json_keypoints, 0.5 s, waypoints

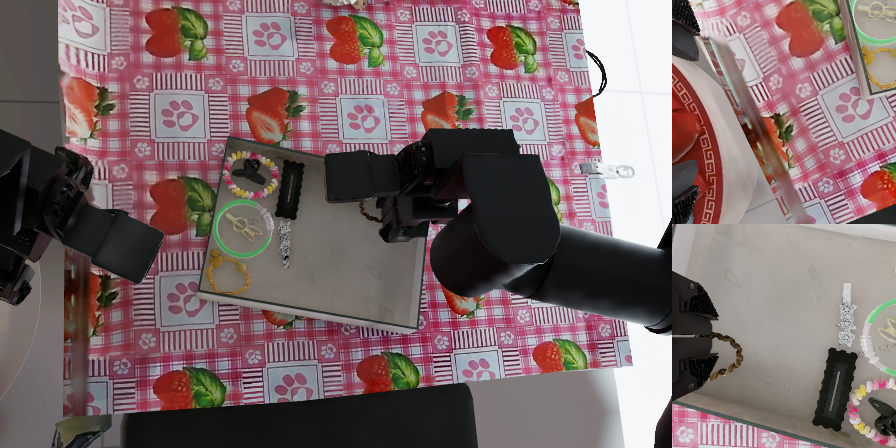R 337 -67 59, -1 0 -100, 100 1 -1, 2. L 312 336 104, 0 0 -100, -89 45 0, 82. Camera 154 212 858, 21 -25 -95, -8 -97 23
{"right": {"points": [338.4, -66.6, 179.1, 326.0, -66.6, 59.2, 348.1, -66.4, 59.0]}, "left": {"points": [311.3, 335.7, 224.3, 265.9, 358.8, 104.2, 357.2, 312.4, 104.4]}}

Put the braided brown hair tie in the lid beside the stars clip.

{"right": {"points": [316.5, -18.3, 189.4, 307.8, -23.6, 69.4, 324.5, -12.7, 69.4]}, "left": {"points": [311.3, 335.6, 224.4, 265.8, 358.8, 104.4, 357.0, 312.6, 104.4]}}
